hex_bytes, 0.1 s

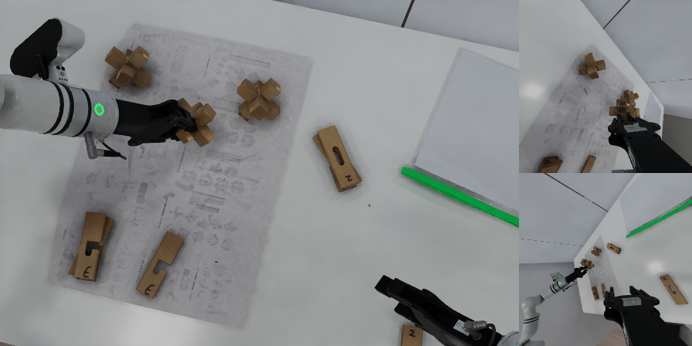R 157 770 87, -58 66 47, 54 75 -39, 44. L -105 858 325, 58 80 17, 76 -61 22, 19. Camera 949, 0 96 29, 100 0 0

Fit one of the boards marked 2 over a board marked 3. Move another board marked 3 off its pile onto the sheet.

7E98208097C97FC7E343F80F7C783080E7FC7F3FFF
